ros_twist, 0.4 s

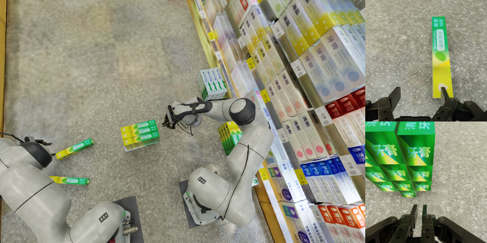R 480 -156 93, -2 63 -78, 100 3 0, 12. L 481 575 82, 13 -51 -85, -97 -25 0, 72. Camera 101 -24 1317, 28 -21 -94, -26 -96 13

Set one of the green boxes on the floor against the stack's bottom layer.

right_twist: {linear: {x: -0.001, y: 0.019, z: -0.007}, angular: {x: 0.00, y: 0.00, z: 0.00}}
right_gripper: {position: 0.012}
left_twist: {linear: {x: -0.053, y: -0.089, z: -0.015}, angular: {x: 0.00, y: 0.00, z: -0.01}}
left_gripper: {position: 0.072}
